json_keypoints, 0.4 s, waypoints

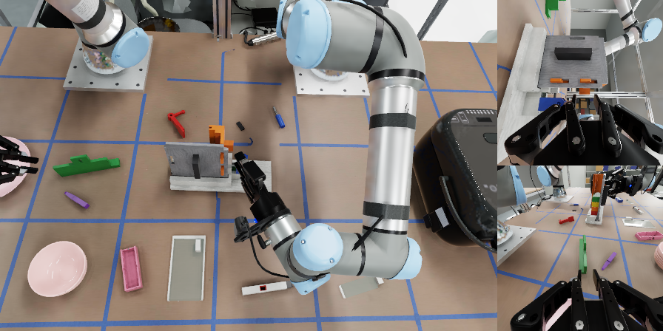R 433 -470 79, -16 75 -65, 98 21 0, 27. L 455 49 151, -89 -47 1, 1 0 100, 40. Camera 826 17 823, -47 7 -88, 2 100 7
{"right": {"points": [452.0, -559.3, 156.1, 409.6, -474.6, 78.7, 455.7, -464.8, 78.6]}, "left": {"points": [561.6, 104.5, 150.2, 455.7, 48.6, 181.4, 455.1, 48.7, 121.0]}}

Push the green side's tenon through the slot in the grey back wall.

{"right": {"points": [452.7, -563.4, 150.6, 409.6, -478.4, 74.0, 455.9, -468.2, 74.0]}, "left": {"points": [561.5, 104.4, 150.5, 455.5, 48.5, 182.0, 455.0, 48.6, 120.9]}}
